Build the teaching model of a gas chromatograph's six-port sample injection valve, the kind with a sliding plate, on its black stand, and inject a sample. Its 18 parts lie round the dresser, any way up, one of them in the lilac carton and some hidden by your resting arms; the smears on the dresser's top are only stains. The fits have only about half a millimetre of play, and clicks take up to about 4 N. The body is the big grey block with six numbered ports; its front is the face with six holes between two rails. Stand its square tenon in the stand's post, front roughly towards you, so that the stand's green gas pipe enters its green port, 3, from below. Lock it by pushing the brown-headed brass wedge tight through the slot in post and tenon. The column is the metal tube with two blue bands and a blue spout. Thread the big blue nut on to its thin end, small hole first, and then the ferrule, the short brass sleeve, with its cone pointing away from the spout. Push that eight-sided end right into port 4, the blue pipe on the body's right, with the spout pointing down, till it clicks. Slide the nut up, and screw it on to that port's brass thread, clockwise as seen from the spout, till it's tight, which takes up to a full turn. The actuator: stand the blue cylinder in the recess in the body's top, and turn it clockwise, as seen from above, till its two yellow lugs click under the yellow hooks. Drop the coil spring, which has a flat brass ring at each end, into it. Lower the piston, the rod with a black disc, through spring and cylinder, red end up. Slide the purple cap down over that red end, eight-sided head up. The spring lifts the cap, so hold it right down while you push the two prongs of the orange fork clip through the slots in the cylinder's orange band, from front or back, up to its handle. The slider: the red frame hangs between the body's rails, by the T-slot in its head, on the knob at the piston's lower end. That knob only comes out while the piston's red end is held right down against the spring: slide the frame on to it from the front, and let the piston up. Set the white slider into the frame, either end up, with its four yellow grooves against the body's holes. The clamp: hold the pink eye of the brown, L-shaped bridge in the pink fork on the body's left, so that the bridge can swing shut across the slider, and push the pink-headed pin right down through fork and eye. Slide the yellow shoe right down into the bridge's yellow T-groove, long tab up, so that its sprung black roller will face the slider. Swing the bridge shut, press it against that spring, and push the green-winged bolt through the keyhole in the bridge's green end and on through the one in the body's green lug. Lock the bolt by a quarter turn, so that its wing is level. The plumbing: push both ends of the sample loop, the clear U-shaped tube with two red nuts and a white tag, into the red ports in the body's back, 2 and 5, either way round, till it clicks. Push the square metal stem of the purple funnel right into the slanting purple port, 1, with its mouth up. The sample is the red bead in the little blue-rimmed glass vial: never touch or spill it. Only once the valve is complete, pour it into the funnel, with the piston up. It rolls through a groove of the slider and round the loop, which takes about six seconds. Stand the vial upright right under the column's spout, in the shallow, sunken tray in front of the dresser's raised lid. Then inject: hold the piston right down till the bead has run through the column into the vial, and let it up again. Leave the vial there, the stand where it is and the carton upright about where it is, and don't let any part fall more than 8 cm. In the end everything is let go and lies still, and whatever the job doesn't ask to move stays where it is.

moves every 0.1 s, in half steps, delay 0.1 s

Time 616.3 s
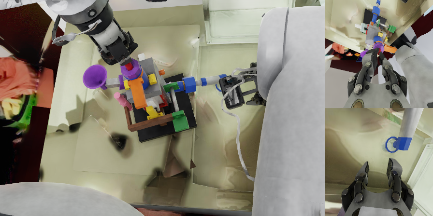C566 R503711334449586505479481596051e520587294 L452632323504600494557493418000e379545299

L502454501
L503466502
L503486502e500486493
Le502490494
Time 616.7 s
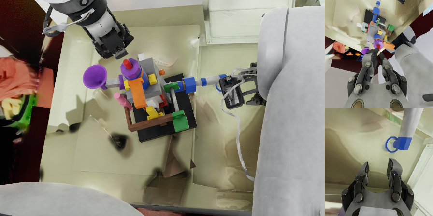C566 R503711334449586505479481596051e520587294 L453627323504600494557492418000e379543298

hold
hold
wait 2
R516474499 L498468503500500500540
R531450498 L496440505500500500540
